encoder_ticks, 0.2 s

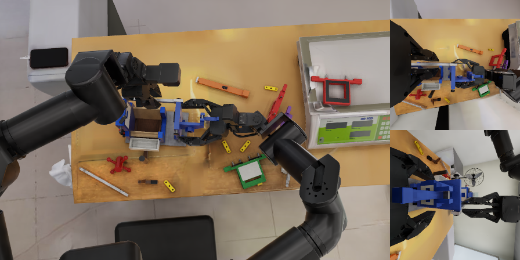R joints 78 -120 -37 -89 -80 -39 47, 455 -143 87, 13 96 -26, 99 -14 0, 93. L joints -115 4 -100 -71 49 55 -65, 503 -90 181, -2 -24 -97, -99 12 -1, 20. Camera 206 -187 1113, 21 -1 -98, -6 -100 0
2932,681,1623,1032,1138,1609,2579,93,737,2090,910,1238,2605,2671,1306,20

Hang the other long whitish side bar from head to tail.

2929,691,1625,1035,1136,1610,2601,93,725,2094,911,1239,2604,2671,1290,21
